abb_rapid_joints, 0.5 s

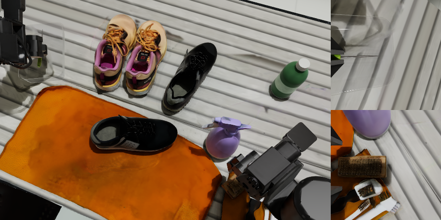R joints -69 -52 100 -130 -154 -25 -76, 305 -131 98, 0 0 -100, -54 -84 0, 62. L joints -20 47 0 -78 74 69 33, 476 509 62, 40 15 -91, 35 -94 0, 8. Camera 163 16 826, 32 11 -94, 33 -94 0
T_ROB_R: MoveAbsJ [-69.2,-51.9,100.4,-130.2,-154.0,-25.4,-76.2], vmax, fine, tool0;
T_ROB_R: g_MoveTo 62.2;
T_ROB_L: MoveAbsJ [-20.2,47.1,-0.2,-77.9,74.4,68.7,33.4], vmax, fine, tool0;
T_ROB_L: g_MoveTo 8.2;

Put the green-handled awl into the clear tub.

T_ROB_R: MoveAbsJ [-68.7,-49.7,104.2,-126.2,-153.4,-25.2,-72.0], vmax, fine, tool0;
T_ROB_L: MoveAbsJ [-20.0,46.7,-1.7,-76.8,72.6,66.8,31.3], vmax, fine, tool0;
T_ROB_L: g_MoveTo 0.0;
